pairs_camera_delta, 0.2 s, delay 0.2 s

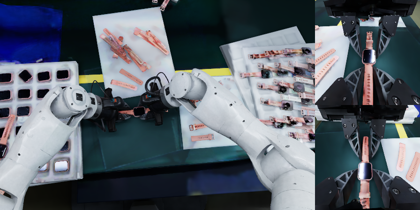R -55 22 869, -62 31 73, -14 -95 28, 36. L -106 28 865, 58 14 80, 15 95 -28, 18. Camera 851, 6 -29 -95

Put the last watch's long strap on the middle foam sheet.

R: position x=+0 y=+0 z=+0 rotation rx=+0.0 ry=+0.0 rz=-0.1 grip=-36 | L: position x=-8 y=+1 z=+0 rotation rx=-0.1 ry=-0.1 rz=-0.1 grip=-18
